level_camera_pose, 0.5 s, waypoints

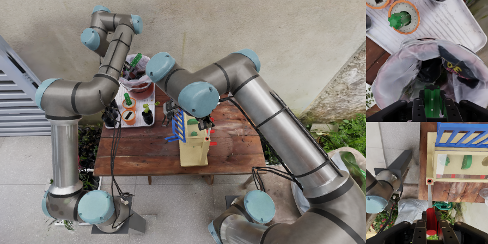R 98 620 378, 50 87 2, -7 2 100, 17. L -289 816 845, 31 88 35, -75 0 66, 27. Camera 1036, 0 85 52, 100 0 0
R524655344550587502493502600017 L428704461531588535425500566027

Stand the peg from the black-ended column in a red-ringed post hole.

R525658345551586502493502600000 L428704461531588535426500567062
